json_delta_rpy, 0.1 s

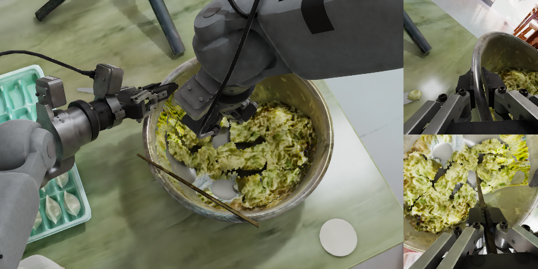R 527 -91 170, 21 -6 -98, 83 54 15, 6. L 628 -24 109, 35 -84 -41, -65 -54 53, 11. Camera 114 59 1065, 39 -11 -91, -26 -97 0

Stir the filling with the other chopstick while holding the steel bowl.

{"right": {"position": {"x": -8.6, "y": 5.9, "z": 0.3}, "rotation": {"roll": 0.3, "pitch": 0.6, "yaw": 0.0}, "grip": 0.00}, "left": {"grip": 0.00}}
